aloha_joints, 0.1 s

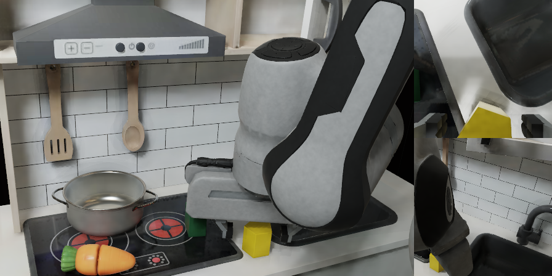R joints -21 -8 23 -169 -31 173 103, 362 30 88, 22 -11 -97, -44 -90 0, 68. Camera -112 347 460, 83 -40 -38, -41 -91 6
[-0.369, -0.131, 0.397, -2.941, -0.541, 3.018, 1.801, 0.87]

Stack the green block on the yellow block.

[-0.369, -0.131, 0.396, -2.941, -0.541, 3.018, 1.801, 0.93]
